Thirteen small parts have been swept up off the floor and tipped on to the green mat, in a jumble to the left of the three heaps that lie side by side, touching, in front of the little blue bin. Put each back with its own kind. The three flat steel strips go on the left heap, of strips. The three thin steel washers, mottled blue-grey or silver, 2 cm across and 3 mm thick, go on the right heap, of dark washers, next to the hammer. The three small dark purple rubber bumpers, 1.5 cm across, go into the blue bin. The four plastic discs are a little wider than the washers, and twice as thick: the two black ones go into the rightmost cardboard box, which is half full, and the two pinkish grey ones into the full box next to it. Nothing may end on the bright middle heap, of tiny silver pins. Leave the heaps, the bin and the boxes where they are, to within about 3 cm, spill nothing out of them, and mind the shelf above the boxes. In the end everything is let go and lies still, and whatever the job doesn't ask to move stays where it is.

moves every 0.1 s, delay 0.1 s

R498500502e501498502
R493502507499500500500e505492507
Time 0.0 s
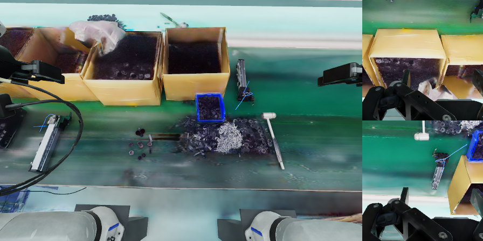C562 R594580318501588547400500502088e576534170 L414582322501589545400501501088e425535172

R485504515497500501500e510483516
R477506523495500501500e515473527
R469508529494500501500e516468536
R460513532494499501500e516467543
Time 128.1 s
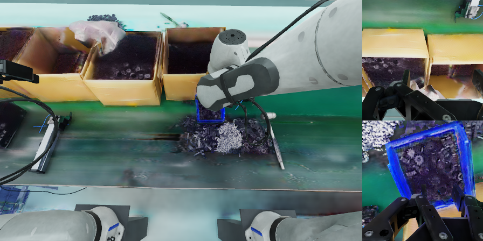C562 R532654356500599512404497528041e565517263 L398582322501589545400501501088e425532175

hold
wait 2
R507497499e503498496
R525489496500498498500e510493487
R550479490500496497500e519486473
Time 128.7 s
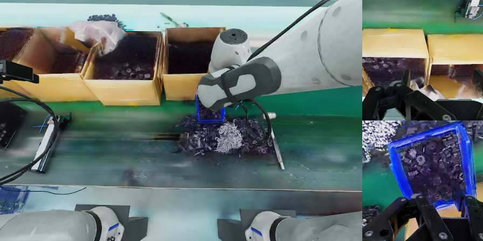C562 R535653355500599512404497527041e568515259 L398582322501589545400501501088e425532175

R570470481499494497500e526482458
R579469469498493497500e528483447
R579471459498492498500e525486439
R571477451498492499500e521492434
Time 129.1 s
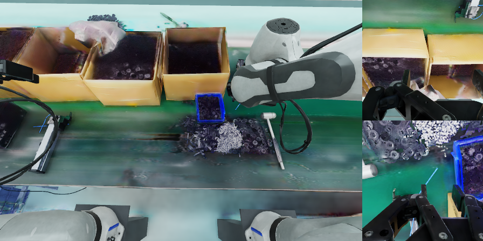C562 R567640344504599510402502517041e577510241 L398582322501589545400501501088e425532175

R564483446498492500500e516497433
R551488446498492501500e509503437
R536493453499492502500e504506445
R524497463499494502500e500507459
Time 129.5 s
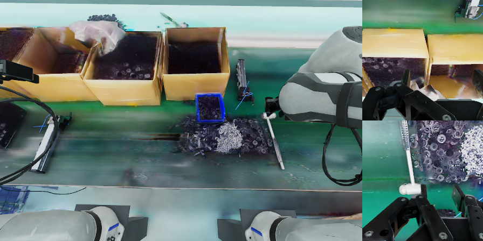C562 R589635322501600507400501506041e582509218 L398582322501589545400501501088e425532175

R513500479499496501500e499505477
R504500493e500502493
hold
hold
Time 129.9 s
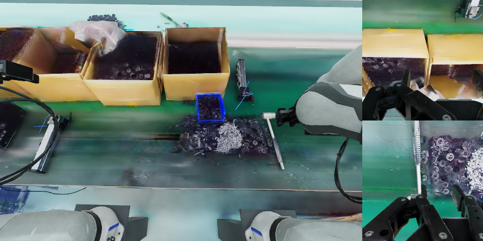C562 R592635317500600507400500502041e581511209 L398582322501589545400501501088e425532175

hold
hold
hold
hold
hold
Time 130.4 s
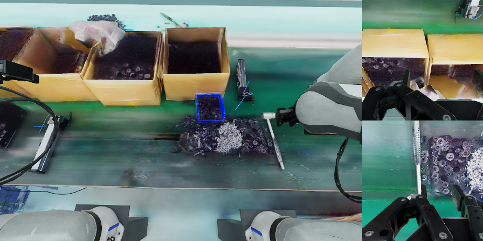C562 R592635317500600506400500502041e582511210 L398582322501589545400501501088e425532175

hold
hold
hold
hold
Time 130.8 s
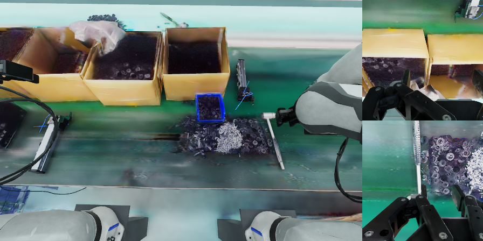C562 R592635317500600506400500502041e582511210 L398582322501589545400501501088e425532175

hold
hold
hold
hold
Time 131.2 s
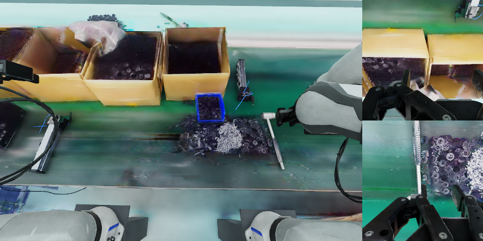C562 R592635317500600506400500502041e582511210 L398582322501589545400501501088e425532175

done
